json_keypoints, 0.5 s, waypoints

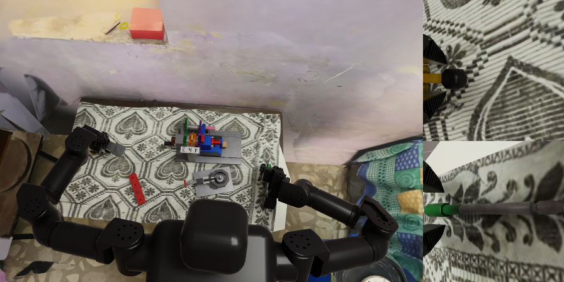R 364 -250 18, 50 -7 -86, 13 99 0, 40. L 407 538 20, 8 22 -97, -94 35 0, 34. Camera 68 15 1243, 32 1 -95, 6 -100 1
{"right": {"points": [304.0, -241.8, 121.6, 359.8, -280.0, 18.0, 367.7, -220.5, 17.7]}, "left": {"points": [397.4, 512.1, 136.3, 381.8, 547.6, 19.6, 432.2, 528.7, 19.5]}}

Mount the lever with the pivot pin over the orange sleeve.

{"right": {"points": [304.9, -241.4, 120.4, 363.5, -258.4, 16.6, 366.0, -238.6, 16.7]}, "left": {"points": [397.4, 513.0, 135.3, 397.7, 542.6, 18.5, 416.4, 535.5, 18.5]}}
